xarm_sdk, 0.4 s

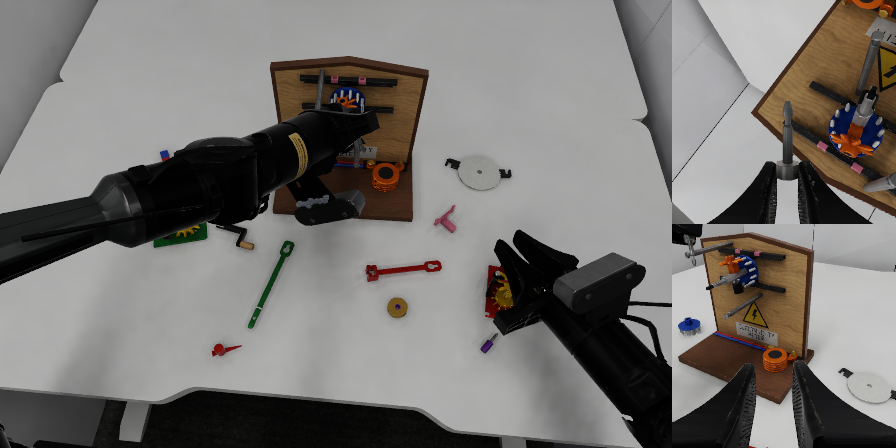R 285 -218 218, 84 52 -18, 52 -85 -2, 18. L 414 -19 260, 77 -44 -46, 13 81 -57, 10. Camera 16 -43 702, 50 5 -87, 10 -99 0
right.set_servo_cartesian([285.0, -217.8, 218.5, -174.2, -79.8, 25.7])
right.set_gripper_position(154)
left.set_servo_cartesian([413.8, -18.7, 260.4, -128.7, 43.2, -148.5])
left.set_gripper_position(84)

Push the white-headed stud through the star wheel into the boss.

right.set_servo_cartesian([284.3, -218.5, 218.5, -176.7, -80.0, 28.6])
right.set_gripper_position(163)
left.set_servo_cartesian([427.8, -7.7, 309.6, -141.6, 64.6, -135.4])
left.set_gripper_position(0)
